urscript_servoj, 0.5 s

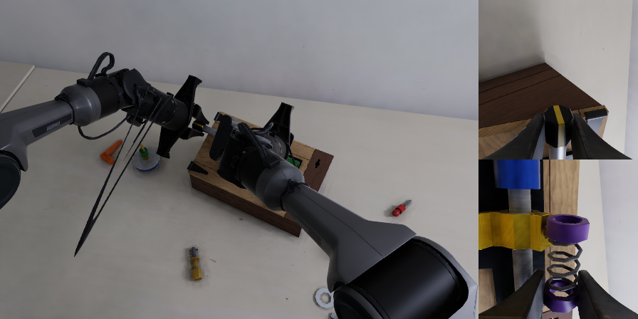R joints 44 122 -93 -51 52 -1, 455 -50 150, 70 -19 -69, 66 -21 72, 23. L joints -13 120 -89 -30 35 -61, 498 121 123, 46 -40 -80, 78 -25 57, 20. Camera 9 -63 697, 59 12 -80, 20 -98 0
servoj([0.7660, 2.1261, -1.6223, -0.8887, 0.9026, -0.0185]) # right
rq_move(195) # right
servoj([-0.2286, 2.0963, -1.5537, -0.5179, 0.6026, -1.0689]) # left
rq_move(204) # left

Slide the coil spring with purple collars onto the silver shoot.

servoj([0.7667, 2.1272, -1.6225, -0.8892, 0.9025, -0.0179]) # right
rq_move(157) # right
servoj([-0.2232, 2.1004, -1.5666, -0.5265, 0.6212, -1.0647]) # left
rq_move(255) # left
